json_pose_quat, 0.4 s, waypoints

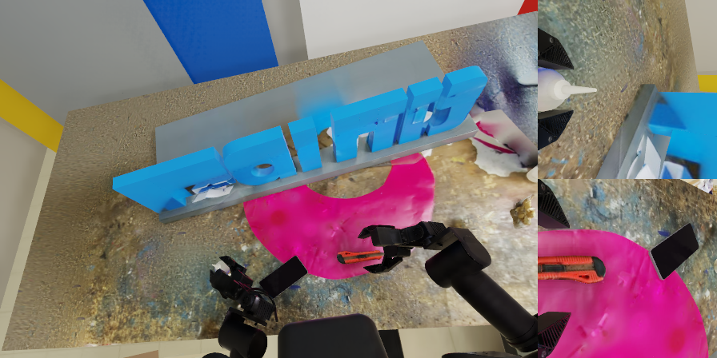R 319 -115 64, -1 64 -77, 100 1 0, 90. L 311 363 98, 55 67 -50, 77 -64 0, 47. Camera 146 -40 1091, 42 19 -89, -5 -97 -23
{"right": {"position": [0.319, -0.115, 0.064], "rotation": [0.244, -0.662, -0.667, -0.240], "gripper": 0.090}, "left": {"position": [0.311, 0.363, 0.098], "rotation": [0.212, -0.784, -0.369, -0.452], "gripper": 0.047}}

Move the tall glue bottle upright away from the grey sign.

{"right": {"rotation": [0.243, -0.662, -0.668, -0.239]}, "left": {"position": [0.310, 0.363, 0.081], "rotation": [0.211, -0.784, -0.371, -0.451], "gripper": 0.006}}
